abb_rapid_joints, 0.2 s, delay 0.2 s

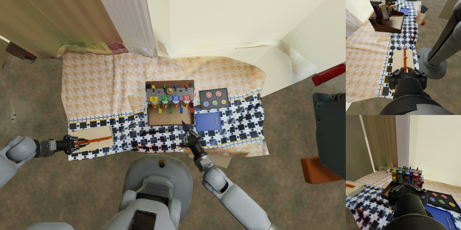R joints -55 28 -29 122 45 1 19, 436 -74 167, 77 57 -28, 59 -81 0, 0. L joints 37 17 48 -110 -39 -4 38, 251 387 81, 16 -47 -87, -94 -34 0, 18. Camera 364 -40 1082, 10 2 -99, 18 -98 0
T_ROB_R: MoveAbsJ [-55.0,27.6,-29.1,122.1,45.4,1.4,19.0], vmax, fine, tool0;
T_ROB_R: g_MoveTo 0.0;
T_ROB_L: MoveAbsJ [36.5,17.1,47.8,-110.0,-38.7,-4.1,38.0], vmax, fine, tool0;
T_ROB_L: g_MoveTo 18.3;

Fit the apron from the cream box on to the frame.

T_ROB_R: g_MoveTo 0.2;
T_ROB_L: MoveAbsJ [31.9,19.1,36.1,-118.5,-42.7,8.8,46.4], vmax, fine, tool0;
T_ROB_L: g_MoveTo 0.0;
